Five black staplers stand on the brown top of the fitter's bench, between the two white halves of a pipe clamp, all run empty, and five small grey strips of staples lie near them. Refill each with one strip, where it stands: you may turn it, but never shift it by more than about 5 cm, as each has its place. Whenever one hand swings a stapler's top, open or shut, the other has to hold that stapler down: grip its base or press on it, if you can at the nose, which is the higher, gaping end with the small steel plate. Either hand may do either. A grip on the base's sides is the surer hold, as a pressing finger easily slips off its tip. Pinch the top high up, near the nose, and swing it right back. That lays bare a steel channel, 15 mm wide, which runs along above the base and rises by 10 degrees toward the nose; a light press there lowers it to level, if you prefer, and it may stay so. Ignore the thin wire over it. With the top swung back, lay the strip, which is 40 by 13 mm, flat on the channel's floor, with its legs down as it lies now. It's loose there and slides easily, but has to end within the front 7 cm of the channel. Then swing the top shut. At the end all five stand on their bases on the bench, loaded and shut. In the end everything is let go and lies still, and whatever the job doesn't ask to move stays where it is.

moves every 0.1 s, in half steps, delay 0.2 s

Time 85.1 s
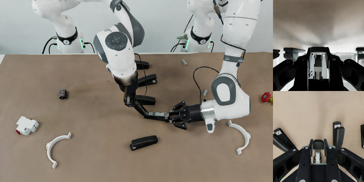C555 R499695367514599499511500599027e424596462 L534720363415552511488501401029e598609447

R601484482 L493506497
R603494483 L492504498
R602506484 L492502498
R600514485 L492498498
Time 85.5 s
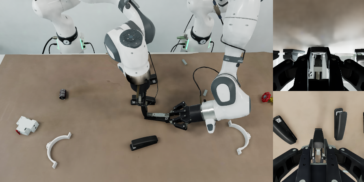C555 R509693365513599498511501599027e429600460 L534721362416553510488501401029e598609447

R598528486 L492498498
R594538486 L492498498
R588550488 L492498498
R582560490 L493498500
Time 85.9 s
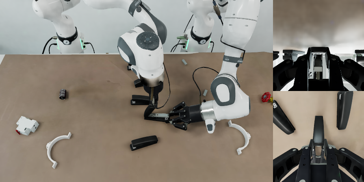C555 R522695364513599497511501599027e436608456 L534721362416553510489501401029e598609447

R559548492 L493498500
R548550493 L494498499
R537548495
R528538496
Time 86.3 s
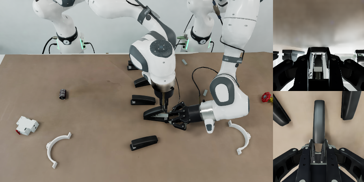C555 R532702362514599497510502599026e442616452 L533721362416553510488501401029e598609447

R522538497 L503498498
R518536498 L503498498
R513532498 L503498498
R511532498 L503498498
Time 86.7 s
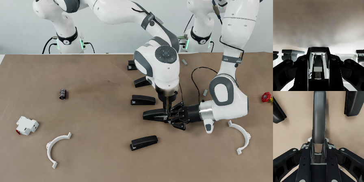C555 R535707362513599497510501599026e444620451 L533721362416553510488501401029e597609446

R509532499 L503498498
R508530497 L503498498
R506530498 L503498498
R506530498 L503498498
